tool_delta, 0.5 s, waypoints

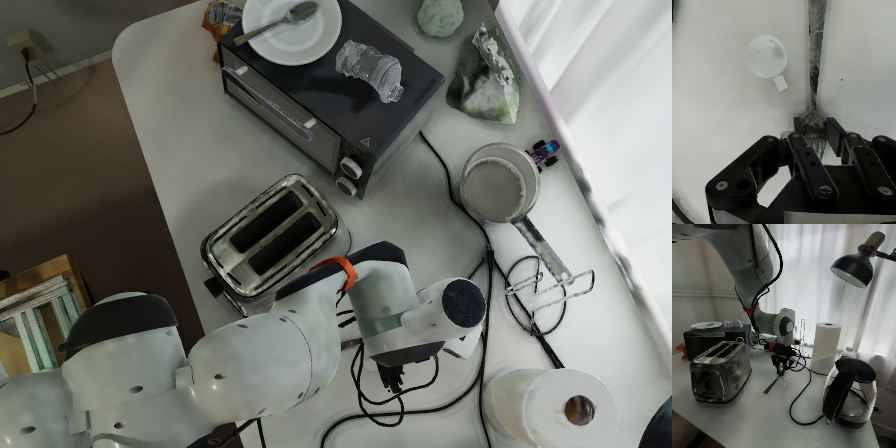R 117 1238 75, -17 98 -4, -28 -1 96, 26. Camera 1256, 0 98 22, 100 0 0

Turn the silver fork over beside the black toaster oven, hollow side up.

R536505312496501523474
